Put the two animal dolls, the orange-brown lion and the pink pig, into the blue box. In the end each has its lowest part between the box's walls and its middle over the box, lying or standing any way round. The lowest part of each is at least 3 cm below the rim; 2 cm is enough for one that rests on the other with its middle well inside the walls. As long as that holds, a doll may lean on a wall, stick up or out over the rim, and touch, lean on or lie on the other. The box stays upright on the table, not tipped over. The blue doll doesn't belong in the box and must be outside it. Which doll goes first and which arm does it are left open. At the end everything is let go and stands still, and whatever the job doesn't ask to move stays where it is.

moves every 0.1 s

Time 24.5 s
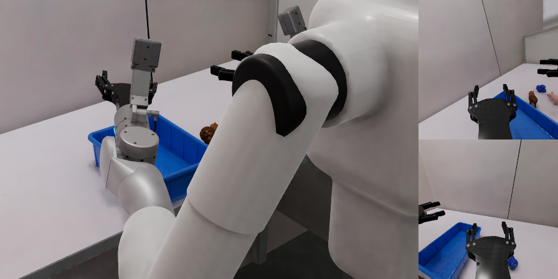C528 R502628567416496554554493584073e623636483 L458624537484492598596521518072e485633392

R504504499496501497481 L493499492
R508508498492503495481 L486499483
R511509497490504494487 L479498475
R512510496488505493500 L477498472
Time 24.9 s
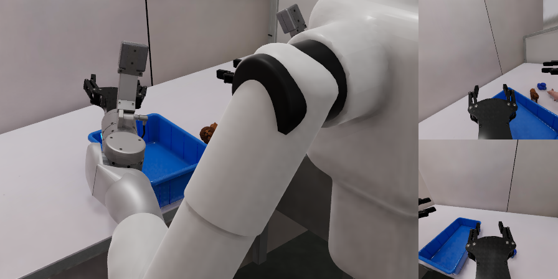C528 R506633566418510557557499582055e624636481 L452623531484492598596520517072e483632387

R510507497491504494500 L481498477
R510506497491503494500 L481499477
R512510497489504493500 L479498474
R509506498491504495500 L480499477
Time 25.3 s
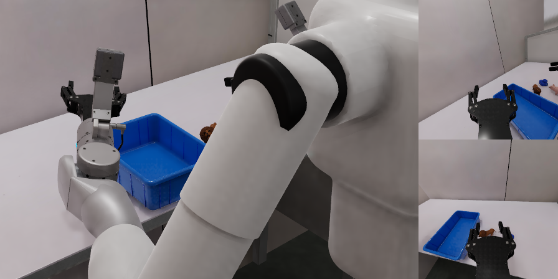C528 R510637565423526559562505579055e624636480 L444622521484492598596520517072e481629379

R509507497490504494500 L481499477
R512510497488505492500 L480498473
R508503499492503496500 L483499480
R509504499491503495500 L487499484
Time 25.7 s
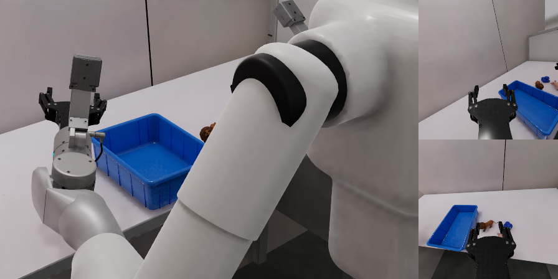C528 R514641563429542557566510574055e619638478 L437622513484492598596521518072e479626373

R513511497488505492500 L488499484
R513509497486506492500 L490499488
R513510497486506492500 L497500496
R514508498486506492500e489498519
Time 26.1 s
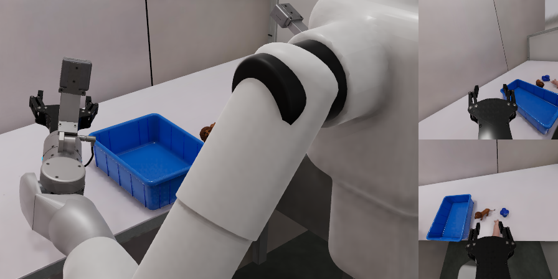C528 R519647561440561552573516566055e611639479 L435621509484492598596521518072e479625370

R513509497486506492500e507491536
R518514498485505488500e514487545
R518517496484505487500e506487541
R518516497484505487500e497490532
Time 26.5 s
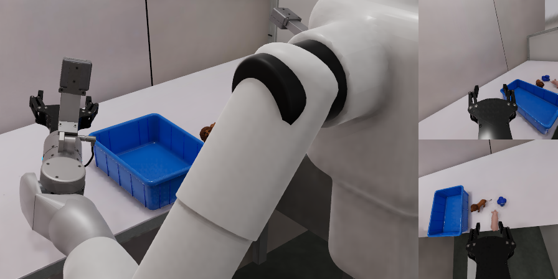C528 R524652559451577542580519557055e614635491 L435621509484492598596521518072e479625370

R516513498486505489500e521474550
R511508500490504492500
R512505505497502493500
R507504502498500496500
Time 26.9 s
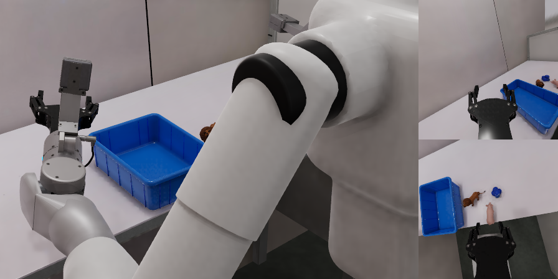C528 R528655558461586533584519551055e622625507 L435621509484492598596521518072e479625370

R505505498496501496500e514476525
R507505500495502495500e514471529
R507504501496502495500
R506505501496502496500
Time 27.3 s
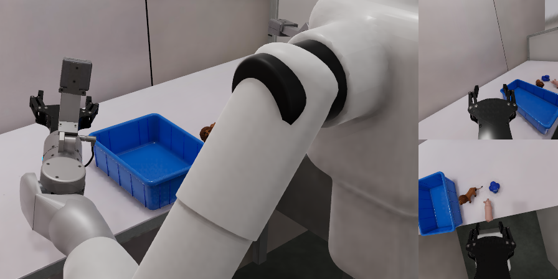C528 R530657557466590527586518547055e626617515 L435621509484492598596521518072e479625370

R505504501497501497500
R504502502e504487510
R502500501e503491506
hold
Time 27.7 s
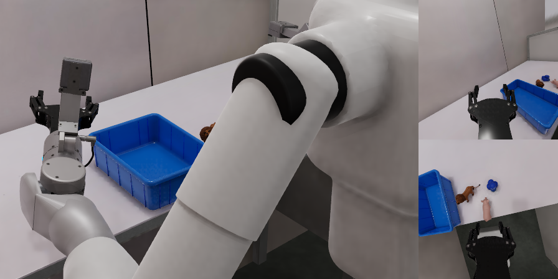C528 R531658557468591526587517546055e627613519 L435621509484492598596521518072e479625370

hold
hold
R493508502502499495500
R486516504505499491500
R482523505505498490500
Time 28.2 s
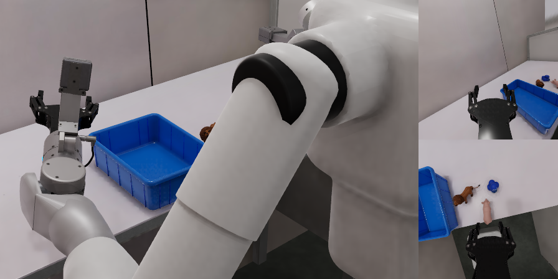C528 R528662558475592529588509548055e622611521 L435621509484492598596521518072e479625370

R486524507505498491500e474493513
R490519506504499493500
R493516505502500497500
R495515504e495492506
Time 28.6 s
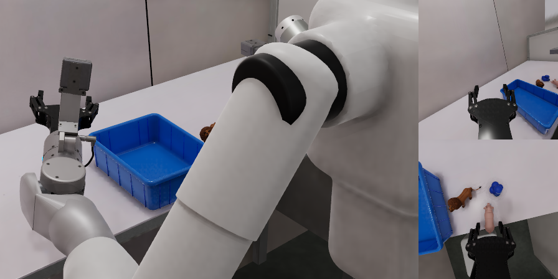C528 R524670560481593533587501549055e615610524 L435621509484492598596521518072e479625370

R498514504e498489508
R500510506
R499508505
R499508503
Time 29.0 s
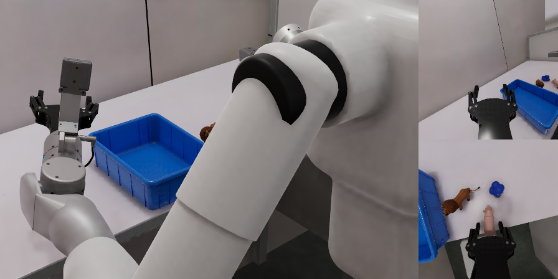C528 R524674562482593533588500548055e614608526 L435621509484492598596521518072e479625370

R498507502e498492505
R499508502e498491506
R500506505
R500504504
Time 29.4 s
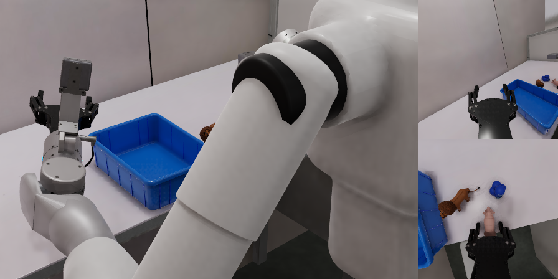C528 R523677563482593533588500548055e613606527 L435621509484492598596521518072e479625370

hold
hold
hold
hold
R500500500500499500460
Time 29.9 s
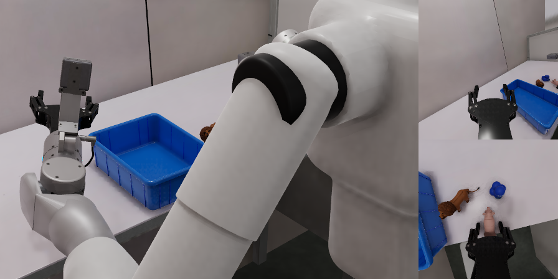C528 R523677563482593533587500549049e613606527 L435621509484492598596521518072e479625370

R500500500500499500460
R501500500500500500460
R501500500500500500472
R501500500500500500472
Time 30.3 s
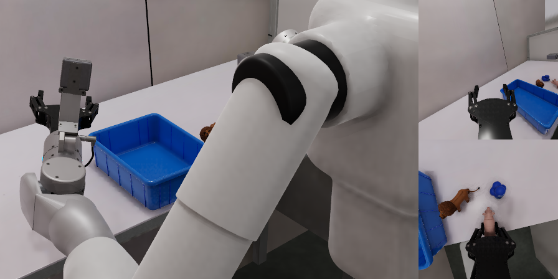C528 R523677563481593533587500549028e613606528 L435621509484492598596521518072e479625370

R500500500500500500472
R500490500
R500480499
R495463500
R491453500
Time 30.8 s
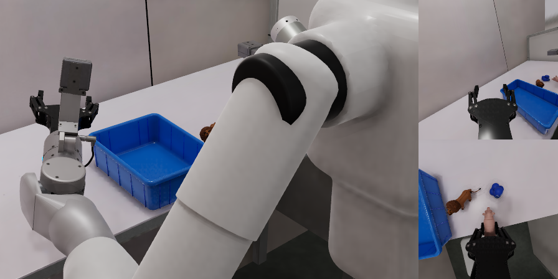C528 R523668562483593532587500549028e613603529 L435621509484492598596521518072e479625370

R481450499e486472516
R475453497e481456522
R484470500
R496487505
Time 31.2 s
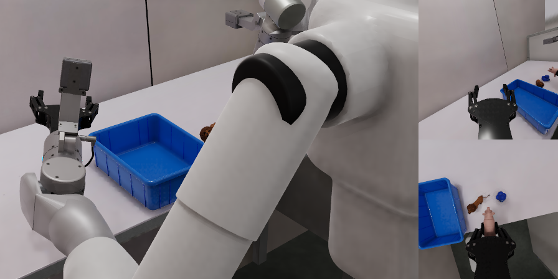C528 R516653561481593532587501549028e608592535 L435621509484492598596521518072e479625370

hold
hold
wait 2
R486499497
R472499493
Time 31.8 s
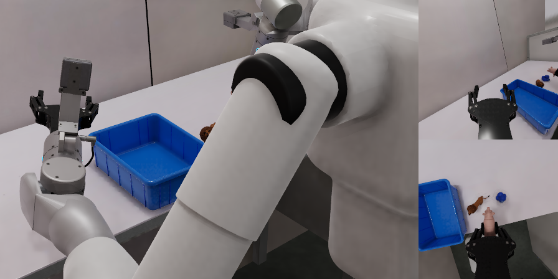C528 R513653561482593533587500549028e605592535 L435621509484492598596521518072e479625370

R462498488
R463498490e463491500
R463498491
R463497491
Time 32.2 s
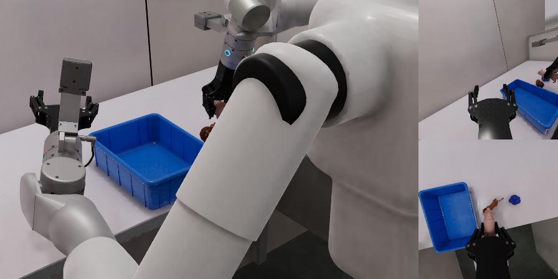C528 R499653557482593533587500549028e590590534 L435621509484492598596521518072e479625370

R463498489
R463498490
R463498490
R463498490
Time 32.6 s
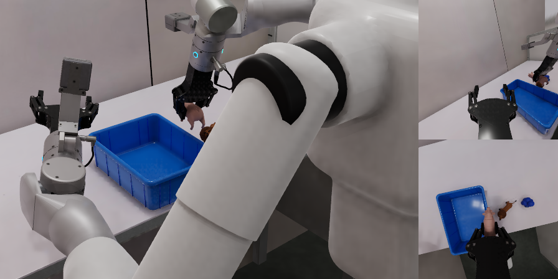C528 R484652553482593533587500549028e576589530 L435621509484492598596521518072e479625370

R463498490
R464502490
R464506490
R466509490
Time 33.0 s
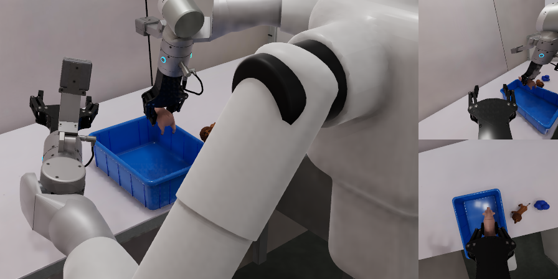C528 R470654549481593533587500549028e562588522 L435621509484492598596521518072e479625370

R474518493
R482528495
R488532496
R493522496
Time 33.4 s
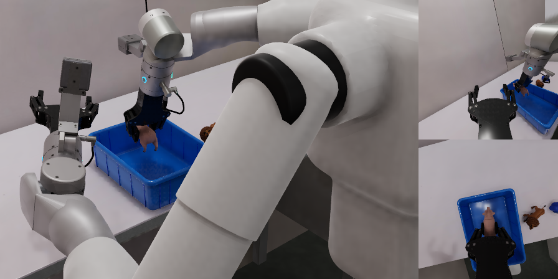C528 R462663547481593533587501549028e553589514 L435621509484492598596521518072e479625370

R498518498
R500518499
R501520497
R500516498
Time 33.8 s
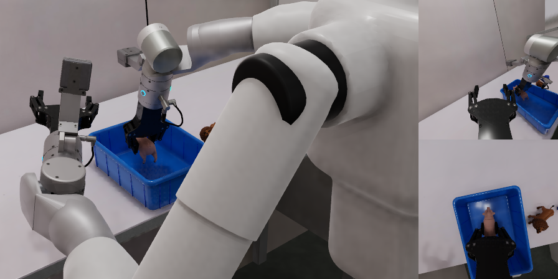C528 R462669547481593533587500549028e551591511 L435621509484492598596521518072e479625370

R500513498
R500510498
R500509498
R500509499
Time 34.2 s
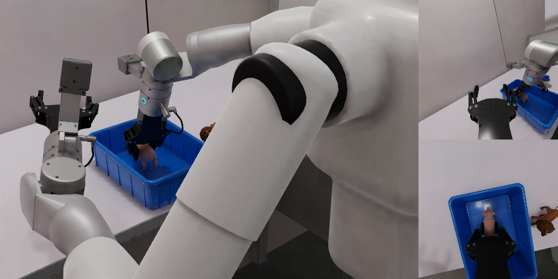C528 R462673547481593533587500549028e550592510 L435621509484492598596521518072e479625370

R500509499
R500509498
R499506498
R499503498
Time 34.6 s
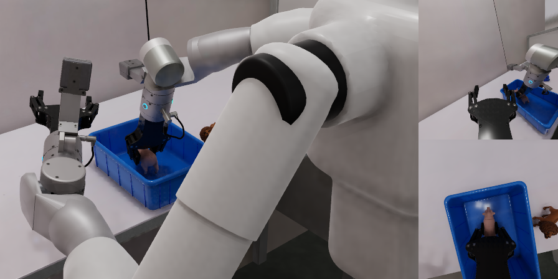C528 R462675547481592533587501549028e550592510 L435621509484492598596521518072e479625370

R498501498
R498500499
R498499499
R498500499
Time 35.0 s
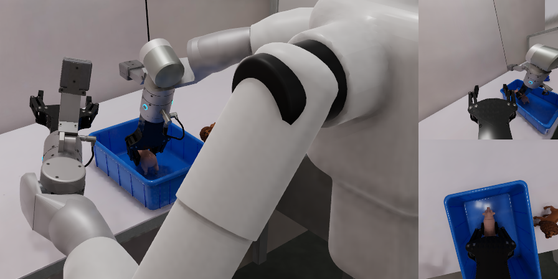C528 R462676547481592533587501549028e550592510 L435621509484492598596521518072e479625370

R498500499
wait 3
R500500500500500500516
R500500500500500500516
R500500500500500500513
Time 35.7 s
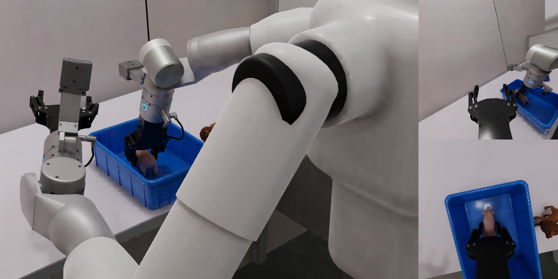C528 R462675547481592533587501549040e550592510 L435621509484492598596521518072e479625370

hold
hold
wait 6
R501486499
R502473497
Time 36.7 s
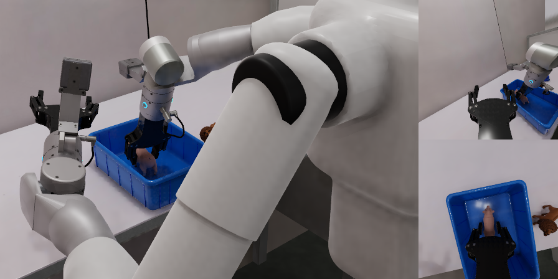C528 R463672546481593533587500549041e552591512 L435621509484492598596521518072e479625370

R504463499500504503500
R506461499499509505500
R514468502499513506500e524507519
R519476504499515507500e528512518
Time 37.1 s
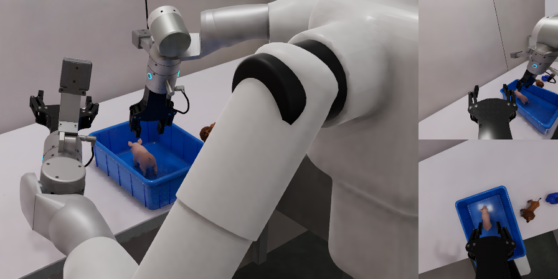C528 R467659547480591536593506536041e559590520 L435621509484492598596521518072e479625370

R525490504497516508521
R528496507498516508521
R531500508499517507514
R531502508499517507500
